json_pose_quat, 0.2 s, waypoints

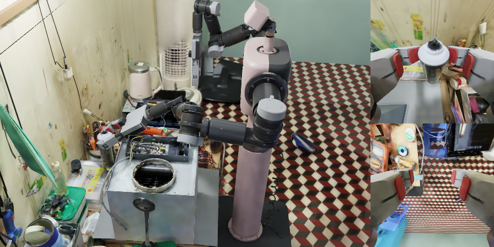R 339 -422 286, 0 1 -100, -2 -100 -1, 106. L 707 149 250, 83 0 -56, 1 -100 2, 51. Camera 123 1552 1344, 12 -82 -56, -99 -14 0
{"right": {"position": [0.339, -0.422, 0.286], "rotation": [0.003, -1.000, 0.010, 0.000], "gripper": 0.106}, "left": {"position": [0.707, 0.149, 0.250], "rotation": [0.005, 0.883, 0.007, 0.469], "gripper": 0.051}}

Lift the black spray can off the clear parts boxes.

{"right": {"rotation": [0.003, -1.000, 0.009, -0.001]}, "left": {"position": [0.663, 0.145, 0.246], "rotation": [0.002, 0.875, -0.007, 0.485], "gripper": 0.002}}
